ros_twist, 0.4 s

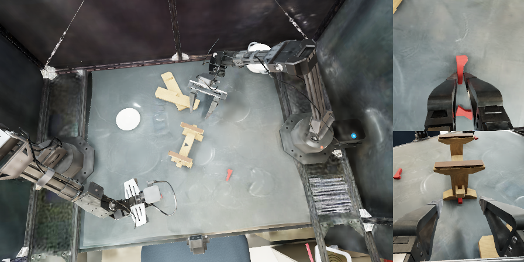R 127 -56 79, -83 43 -36, 47 88 -1, 56. L -165 150 26, 12 -43 -90, -97 -25 -1, 8. Camera -222 -22 923, 31 -2 -95, -10 -99 -2

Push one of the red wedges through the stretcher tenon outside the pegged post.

right_twist: {linear: {x: 0.101, y: -0.053, z: 0.087}, angular: {x: 0.00, y: 0.00, z: 0.00}}
right_gripper: {position: 0.056}
left_twist: {linear: {x: 0.002, y: -0.043, z: 0.166}, angular: {x: -0.27, y: 0.17, z: 0.31}}
left_gripper: {position: 0.000}
